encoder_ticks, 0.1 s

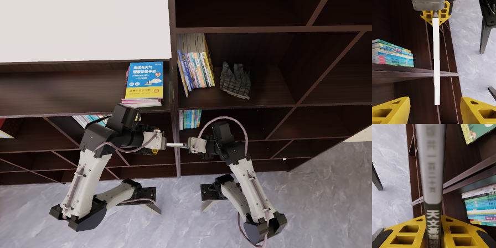R joints 16 43 50 -61 -29 -64, 163 -88 320, 36 62 -70, 92 -12 36, 8. L joints -28 61 92 -89 24 70, 138 70 443, 23 -59 -78, -92 13 -37, 45. Camera -159 -23 1056, 52 -3 -86, -5 -100 1
2232,2540,2615,1358,1713,1315,8,1727,2744,3093,1034,2326,2839,45

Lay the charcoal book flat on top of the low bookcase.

2230,2539,2620,1361,1693,1312,0,1725,2749,3096,1033,2324,2841,44
